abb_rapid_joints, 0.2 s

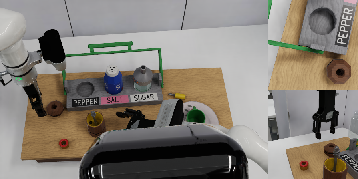R joints 11 108 -127 -84 -94 -27 110, 326 52 170, 37 81 -46, 92 -40 3, 60. L joints -59 -85 120 51 110 85 -128, 409 260 171, 0 -1 -100, -96 -27 0, 60. Camera -26 35 971, 50 -4 -87, -7 -100 0
T_ROB_R: MoveAbsJ [11.1,108.2,-127.3,-83.7,-93.9,-26.9,109.8], vmax, fine, tool0;
T_ROB_R: g_MoveTo 59.9;
T_ROB_L: MoveAbsJ [-59.3,-85.0,119.8,50.6,110.4,84.6,-127.5], vmax, fine, tool0;
T_ROB_L: g_MoveTo 60.1;

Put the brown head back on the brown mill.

T_ROB_R: MoveAbsJ [6.0,118.1,-123.4,-74.0,-80.4,-27.3,87.6], vmax, fine, tool0;
T_ROB_R: g_MoveTo 60.6;
T_ROB_L: MoveAbsJ [-62.0,-90.7,121.2,43.7,112.0,80.7,-126.8], vmax, fine, tool0;
T_ROB_L: g_MoveTo 60.8;
